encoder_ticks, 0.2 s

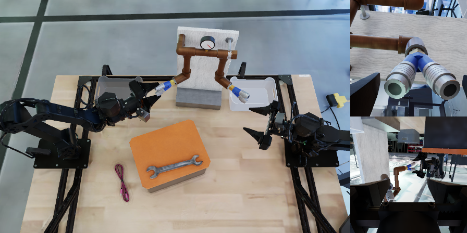R joints -6 6 0 2 14 0, 73 -225 184, 36 93 -7, -93 36 -2, 80. L joints 20 77 22 56 -13 87, 167 108 234, 54 -84 1, -4 -3 -100, 72. Camera -316 40 1032, 43 0 -90, 0 -100 -1
1980,2120,2051,2074,2202,2046,80,2280,2919,2298,2683,1900,3035,72

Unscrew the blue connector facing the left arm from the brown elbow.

1980,2120,2051,2074,2202,2046,80,2281,2927,2305,2684,1901,3035,30
